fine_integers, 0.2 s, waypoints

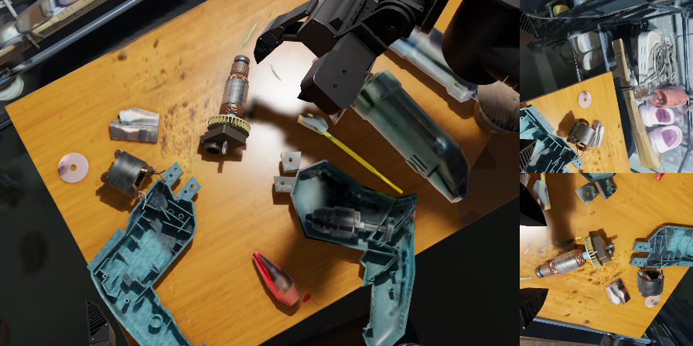R 427 -130 127, 8 51 -86, 79 49 36, 64. L 262 229 140, 80 -13 -58, -16 -99 0, 94. Camera 177 -2 1037, 16 -6 -99, -36 -93 0
42724,-13036,12734,-13053,-25692,-7563,6419,26175,22878,13987,27266,-2192,14001,9440

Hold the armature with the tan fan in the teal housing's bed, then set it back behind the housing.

43308,-11068,11492,-11138,-26815,-6621,5884,26175,22878,13987,27266,-2193,14001,9440
